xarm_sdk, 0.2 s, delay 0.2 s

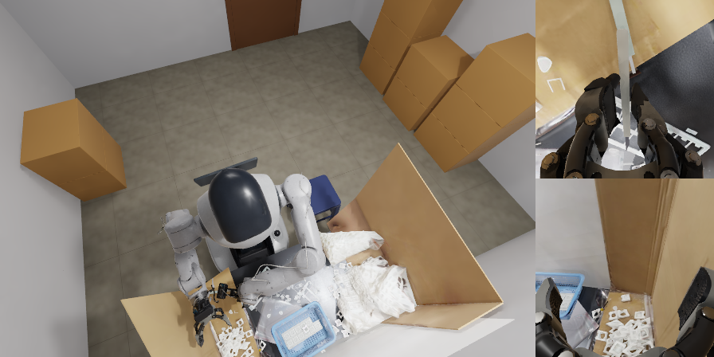R 387 -251 329, 98 18 1, 18 -98 -2, 121. L 235 -143 43, -16 -28 -94, -87 49 0, 11. Camera 377 -35 1479, -43 17 -89, 37 93 0
right.set_servo_cartesian([387.2, -250.5, 329.0, -61.2, -88.8, -108.7])
right.set_gripper_position(850)
left.set_servo_cartesian([235.2, -143.1, 43.3, 179.8, -19.1, -119.3])
left.set_gripper_position(75)

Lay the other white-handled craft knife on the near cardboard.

right.set_servo_cartesian([387.2, -250.4, 328.8, -60.1, -88.8, -109.7])
left.set_servo_cartesian([241.2, -201.3, 37.6, 180.0, -19.8, -108.8])
left.set_gripper_position(0)
